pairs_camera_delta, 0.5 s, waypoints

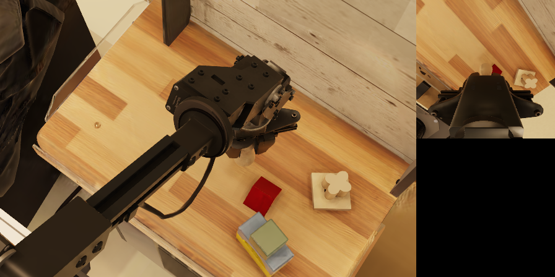R 39 5 694, 1 32 95, 98 -19 5, 19. Camera 767, 0 -33 -94

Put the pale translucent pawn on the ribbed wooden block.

position x=+65 y=+12 z=-9 rotation rx=-1.3 ry=-0.4 rz=+0.9 grip=-19
